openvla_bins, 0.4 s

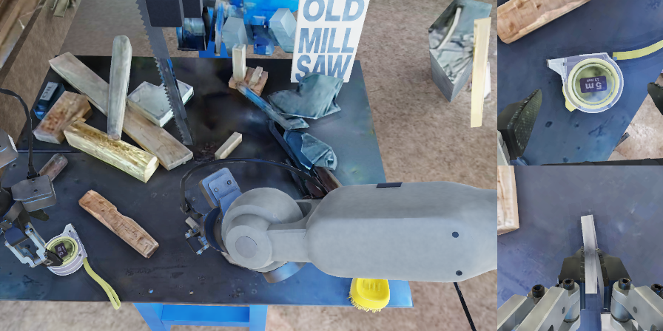R -89 119 763, -33 17 93, 78 -51 37, 13. L -330 128 704, 17 50 85, 50 70 -51, 89. Camera 710, 0 -59 -81

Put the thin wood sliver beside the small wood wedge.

128 133 133 127 128 128 0 128 128 128 128 128 128 227
